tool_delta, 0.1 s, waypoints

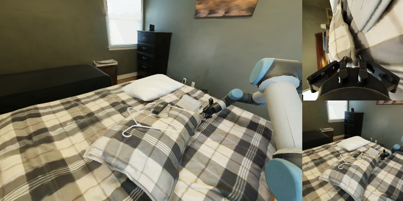R 427 588 788, -85 44 -28, 42 90 13, 37. Camera 685, 2 51 86, 100 -5 0

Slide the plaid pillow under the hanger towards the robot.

R484507477499502501464
